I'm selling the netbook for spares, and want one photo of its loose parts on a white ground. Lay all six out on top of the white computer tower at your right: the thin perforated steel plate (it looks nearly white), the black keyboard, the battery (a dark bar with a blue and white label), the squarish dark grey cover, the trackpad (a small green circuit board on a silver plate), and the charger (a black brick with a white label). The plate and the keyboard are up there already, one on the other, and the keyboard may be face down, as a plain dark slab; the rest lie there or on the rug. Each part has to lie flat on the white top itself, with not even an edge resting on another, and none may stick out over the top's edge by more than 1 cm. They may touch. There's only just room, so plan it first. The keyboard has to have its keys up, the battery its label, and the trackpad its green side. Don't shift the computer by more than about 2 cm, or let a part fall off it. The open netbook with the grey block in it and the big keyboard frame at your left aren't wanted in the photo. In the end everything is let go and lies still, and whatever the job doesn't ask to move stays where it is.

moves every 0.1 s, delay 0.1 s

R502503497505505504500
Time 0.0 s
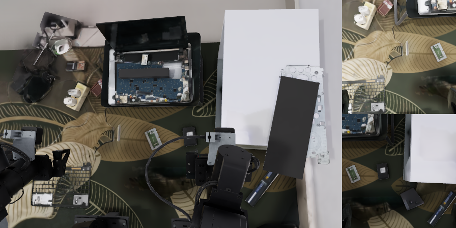C579 R510662250505584553600495497098 L396665245499590543600502499098

R503505494510509509500
R504505492514513513500
R503497494519514515500
R502494499522514516500
R501496501522514517500
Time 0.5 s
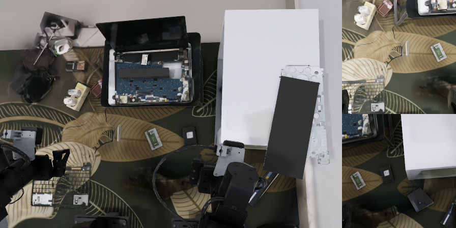C579 R512668243505578563597511479098 L396665245499590543600502499098

R501497503521513517500
R501497504521512517500
R502497505522512518500
R502497504522512518500
R503496504522511518500
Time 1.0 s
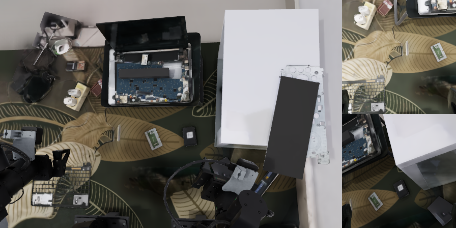C579 R514673241504566575588533466098 L396665245499590543600502499098

R504494505522511517500
R506494506522510517500
R507494506522510517500
R511493506523510517500
R513492506523509517500
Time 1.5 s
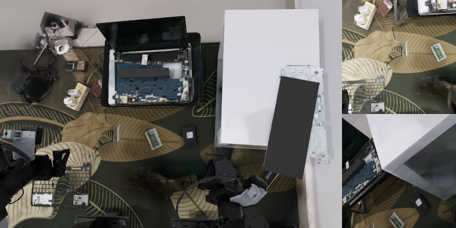C579 R519678239508548587568561459098 L396665245499590543600502499098

R517490506523508516500
R519487506523507515500
R521486504523507515500
R522484503522507515500
R524483500522506515500
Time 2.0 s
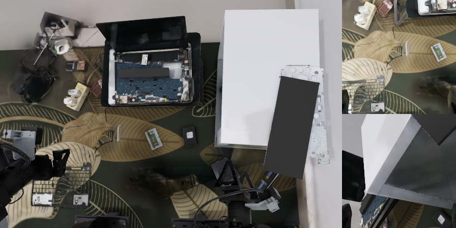C579 R529681238515533593546581464098 L396665245499590543600502499098

R525481498521506514500
R527482495520506515500
R528481492520506515500
R526480490518505514500
R522480490516504511500
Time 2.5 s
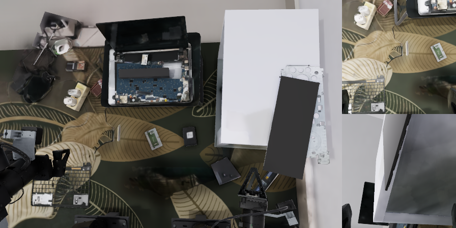C579 R543681233524517596517596479098 L396665245499590543600502499098

R517479491514502508500
R508481495510500503500
R506484495508500502500
R505486495507500501500
R507489493506501502500
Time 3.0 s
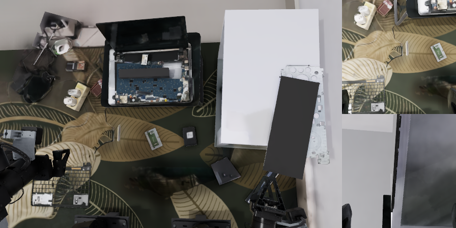C579 R548678231527509596506599489098 L396665245499590543600502499098

R507490494505501502500
R506491495504500502500
R505492495504500501500
R505492495504501501500
R504493496504501500500
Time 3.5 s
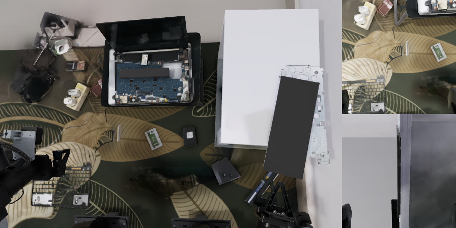C579 R552678229529508595498600492098 L396665245499590543600502499098

R501493497503500498500
R500493498502499497500
R499494499501499497500
R499494499501499497500
R499494499501499497500
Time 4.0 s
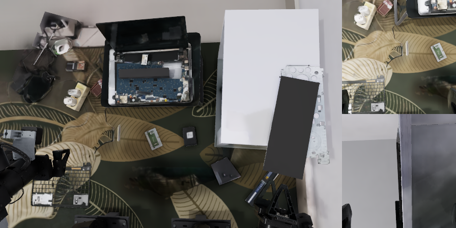C579 R552677228529506595496600494098 L396665245499590543600502499098

R499495499501500496500
R499495500500500496500
R499497500
R499498500
hold
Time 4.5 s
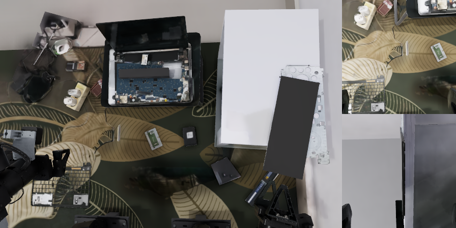C579 R552676228529505596499600495098 L396665245499590543600502499098

hold
hold
hold
hold
hold
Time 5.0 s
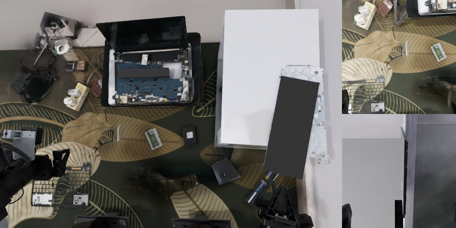C579 R552676228529505596500600495098 L396665245499590543600502499098

hold
hold
hold
hold
R503499508501500500476
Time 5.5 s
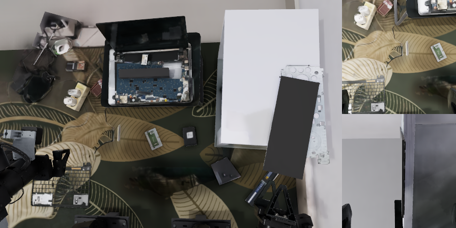C579 R552676228529506596499600494098 L396665245499590543600502499098

R505500515501500500476
R506499517501500500487
R508498516501502499480
R509496513501503499481
R508494512501503498490
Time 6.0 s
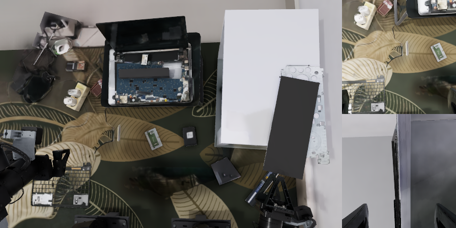C579 R553678234527507596498600494056 L396665245499590543600502499098

R508495510501503498500
R507496508501503498500
R506497508502502498494
R506496509502502498494
R506495509
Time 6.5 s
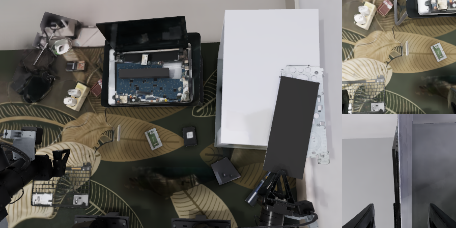C579 R554678237528507596498600494050 L396665245499590543600502499098

R504494507
R504493504
R503495502
R503495502
R502496502
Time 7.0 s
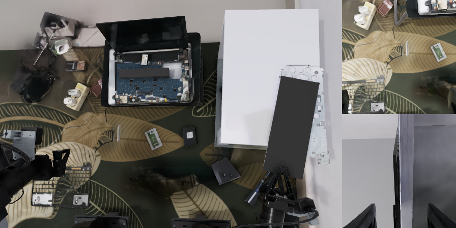C579 R555678238529506596499600494050 L396665245499590543600502499098

R502496502
R502496501
R502497501
R501498500
hold
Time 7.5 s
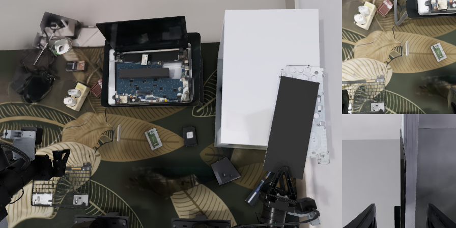C579 R555676238529505595499600495050 L396665245499590543600502499098

hold
hold
hold
R499501500499499500460
R499501500499499500460
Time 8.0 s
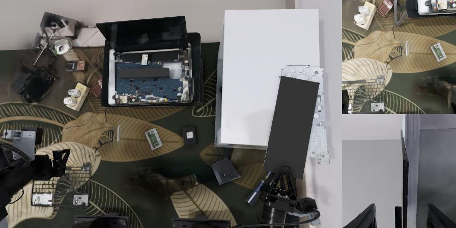C579 R555676238529505595499600495031 L396665245499590543600502499098

R499501500499499500468
R499502500499499500489
hold
hold
hold
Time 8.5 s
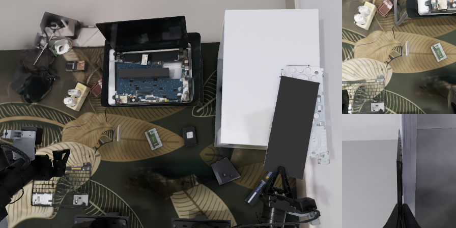C579 R555677238529506595498600495003 L396665245499590543600502499098

R500491497
R500484495
R499469494
R498456494
R498448496
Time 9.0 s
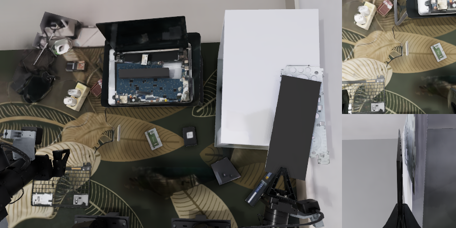C579 R555666237529504596501600495003 L396665245499590543600502499098

R497447497
R499470498495501481497
R500490498490502460497
R500506498486503443497
R501507498485503432497
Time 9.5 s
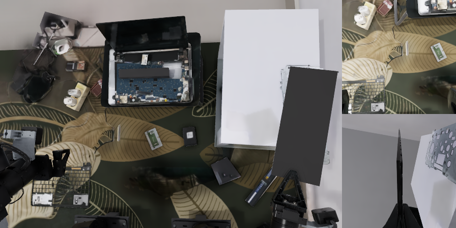C579 R555655237529503596529595489003 L396665245499590543600502499098

R501502498485502425497
R500500498485502421497
R500500498485502420497
R501500498485502419497
R500500498485502419497
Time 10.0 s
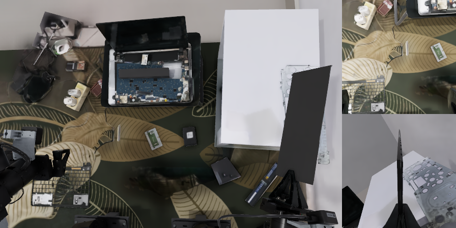C579 R553655238528496596591532474003 L396665245498590543600502499098

R500500498484502418497
R501500498485502418497
R500500498485502419497
R500500498485502419497
R501500498485502419497
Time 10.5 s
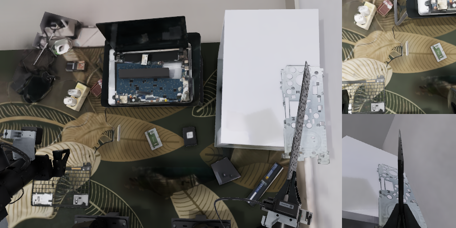C579 R552656238522492597576439478003 L396665245498590543600502499098

R500500498485502419497
R500500498485502419497
R487504504490499441497
R474509510494497464497
R473511511497497482497
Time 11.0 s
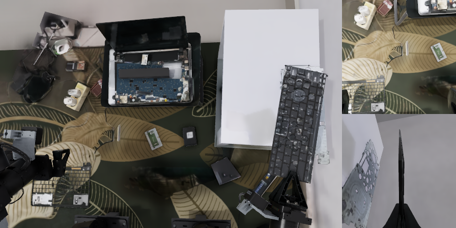C579 R547657240512494599502400494003 L396665245498590543600502499098

R470516514499496493497
R473520514499498499497
R478521512
R476518513499499502497
R475518513500499503497
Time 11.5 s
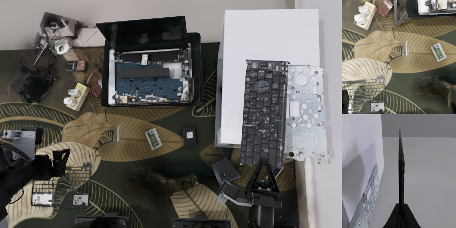C579 R535660245503494600496400494003 L396665245498590543600502499098

R480518512499500504497
R483523511499501504497
R488521510500502503497
R491521509500502502497
R497519506501503501497
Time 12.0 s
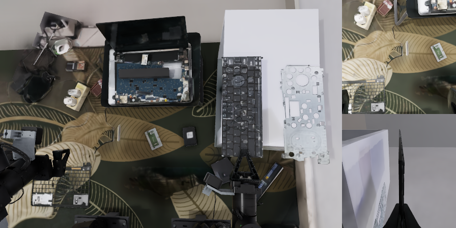C579 R525668251496497600499400497003 L396665245498590543600502499098

R503515504503504500497
R504515503503504500497
R503509503503503500497
R502506502503503500497
R502505501503502499497
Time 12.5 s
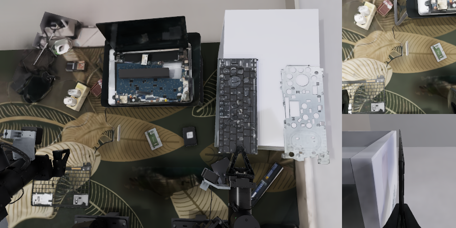C579 R525674252498497600499400497003 L396665245498590543600502499098

R501507500503502500497
R501508500503502500497
R501508500503502500497
R501508500
R501506500
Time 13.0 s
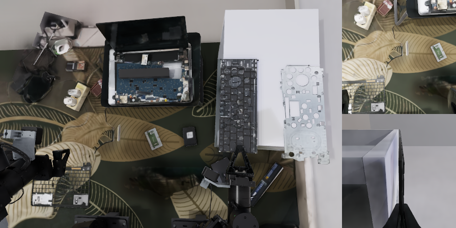C579 R525677253499497600499400497003 L396665245498590543600502499098

R500503499
hold
hold
hold
hold
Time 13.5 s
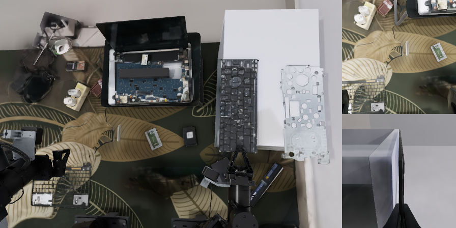C579 R526678253499496600498400496003 L396665245498590543600502499098

hold
hold
R500498499
hold
hold
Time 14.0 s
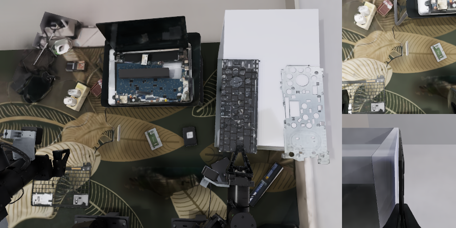C579 R526678253500495600498400495003 L396665245498590543600502499098

hold
hold
hold
R501501500
R502501500
R502501500
R502501500
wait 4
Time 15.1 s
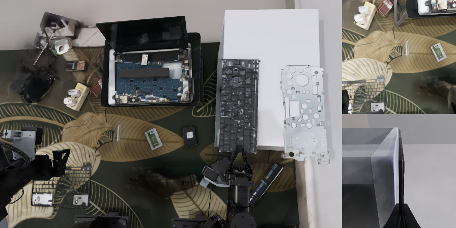C579 R526678253500495600499400495003 L396665245498590543600502499098

hold
hold
R500499500500499500540
R500499500500499500540
R500500501500499500539
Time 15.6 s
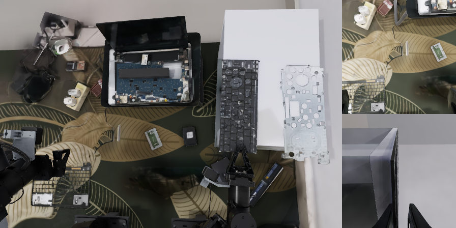C579 R526677252500493600498400493042 L396665245498590543600502499098

R500503501498500501514
R500503501498500501507
R500503500
R500504501
R500503501
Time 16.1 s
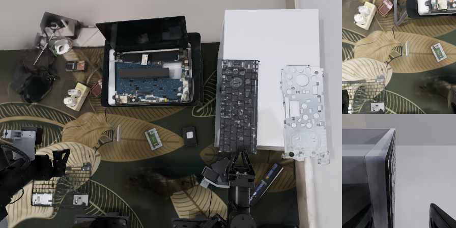C579 R526677252499493600498400493055 L396665245498590543600502499098

R500502501
hold
hold
hold
hold
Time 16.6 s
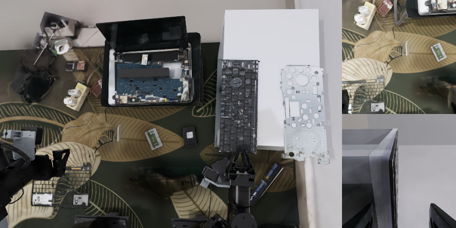C579 R526678253500495600499400495055 L396665245498590543600502499098

hold
R500500488
R500500476
R505501469500501500500
R507508470498500501500
R518517482495500504500
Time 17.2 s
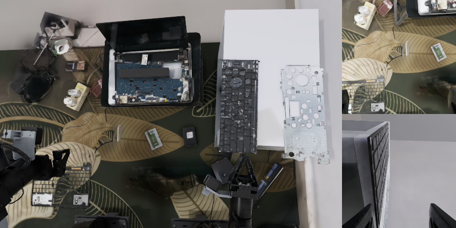C579 R529672244504490599492401490055 L396665245498590543600502499098

R528522492494500506500
R535518497495501505500
R525507499
R525494498502500496508
R528490497503500494508
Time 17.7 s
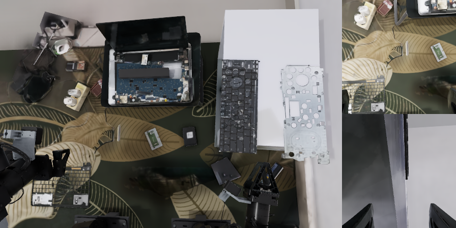C579 R542680241510498599503400498058 L396665245498590543600502499098

R536491496503502494505
R529495497502502496500
R522495497502501495500
R517491497502500494500
R519494497502500496500
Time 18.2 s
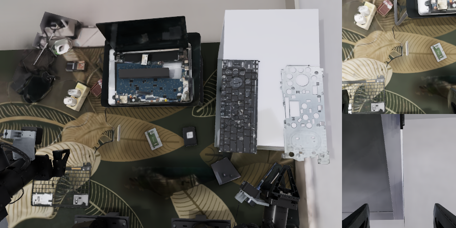C579 R556679240515497599500400497063 L396665245498590543600502499098

R516497498502500497500
R512499498
R509498498501500498500
R509496498
R508497498
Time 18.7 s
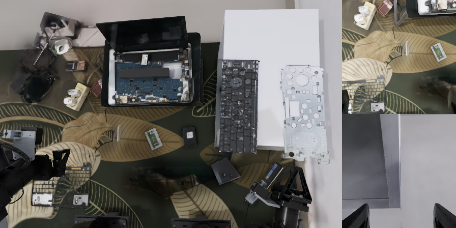C579 R561678239516496599498400496063 L396665245498590543600502499098

R509500498501500499500
R508502498
R506501499
R503499499
hold
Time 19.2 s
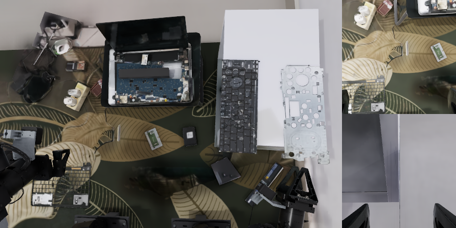C579 R564679239516495599498400496063 L396665245498590543600502499098

hold
hold
hold
R501502507501501501496
R502503514
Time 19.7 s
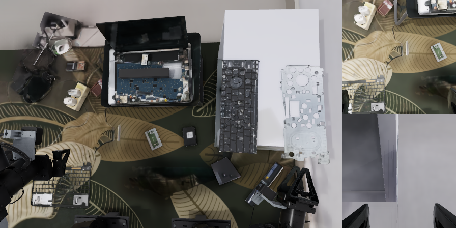C579 R564679239516495599497400495061 L396665245498590543600502499098

R503503516
R504501516500501501494
R505499514501502500495
R505499513
R503501512
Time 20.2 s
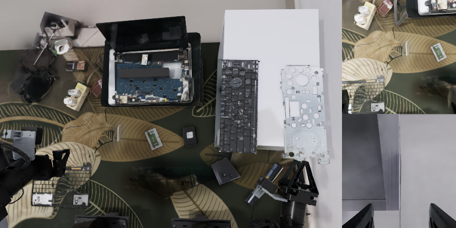C579 R565680244515495599498400495055 L396665245498590543600502499098

R503500509
R503498509500502500495
R503498510500502500495
R503499510
R502502507
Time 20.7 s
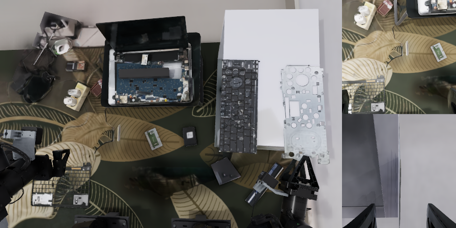C579 R566679247515494599496400495050 L396665245498590543600502499098

R502503504
R501502503
R501502503
R501502503
R500502503
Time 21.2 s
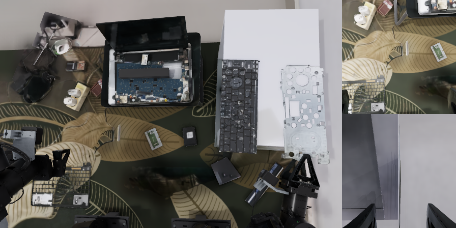C579 R566679247516494599497400495050 L396665245498590543600502499098

R500502502
hold
hold
hold
hold
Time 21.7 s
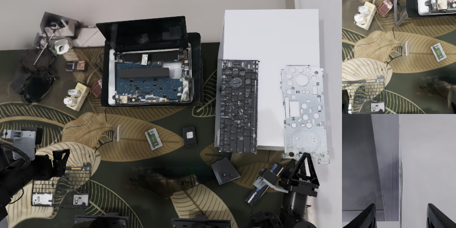C579 R567679248517495598497400495050 L396665245498590543600502499098

hold
hold
R500500500500499500460
R500500500500499500460
R500500500500499500468
